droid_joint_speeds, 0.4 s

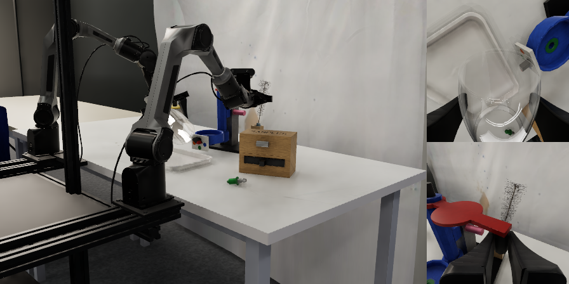R joints 6 115 -66 -29 -41 19, 529 -102 197, 85 51 -12, 52 -85 2, 17. L joints -37 99 -69 -14 42 -89, 319 46 119, 22 -33 -92, 85 -39 34, 84. Camera -523 -1103 349, 65 73 -20, 75 -66 0

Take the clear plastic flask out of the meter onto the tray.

[0.00, 0.00, 0.00, 0.00, 0.00, 0.00, 1.00, -0.01, 0.11, 0.01, -0.22, 0.14, -0.30, 0.56]
